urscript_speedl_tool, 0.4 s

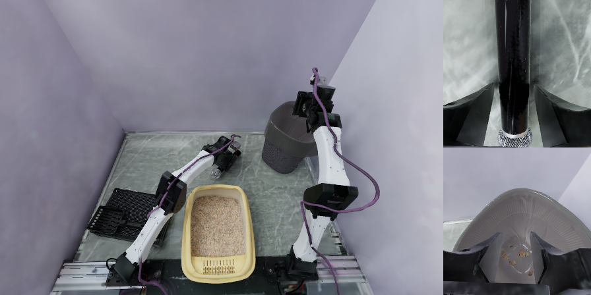R 371 497 643, 10 33 94, 99 0 -11, 43. L 40 836 543, 36 83 42, 76 0 -65, 59. Camera 858, 2 78 63, 100 -3 0

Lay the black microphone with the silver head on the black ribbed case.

speedl(in_tool([0.001, 0.000, 0.000, 0.00, 0.00, 0.00]), a=5) # right
rq_move(129) # right
speedl(in_tool([0.002, 0.002, 0.002, -0.01, 0.01, 0.02]), a=5) # left
rq_move(85) # left
